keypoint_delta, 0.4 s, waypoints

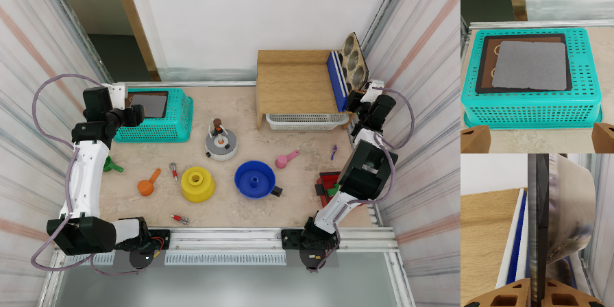R 472 736 673, 0 16 99, 99 13 -2, 3. L -350 669 537, 0 61 79, 100 0 0, 62. Camera 960, -1 88 48, 100 1 0

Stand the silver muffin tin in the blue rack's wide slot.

R503503500481495501520502500 L499501499497497501506498502
